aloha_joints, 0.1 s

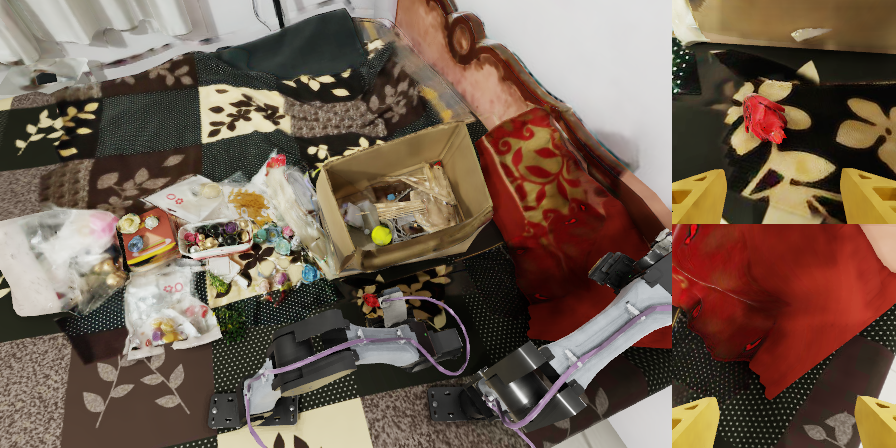R joints -60 76 87 -72 -8 -13, 168 -498 254, 37 -36 -86, -71 -71 -1, 69. L joints -77 116 73 -47 -50 -93, 203 -66 28, 75 18 -64, 25 -97 3, 57. Camera -106 47 951, 53 0 -85, -2 -100 -2
[-1.349, 2.023, 1.266, -0.819, -0.874, -1.615, 0.61, -1.054, 1.319, 1.523, -1.251, -0.145, -0.224, 0.74]

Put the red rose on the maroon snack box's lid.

[-1.316, 2.046, 1.266, -0.891, -0.885, -1.666, 0.66, -1.054, 1.319, 1.523, -1.251, -0.145, -0.224, 0.74]
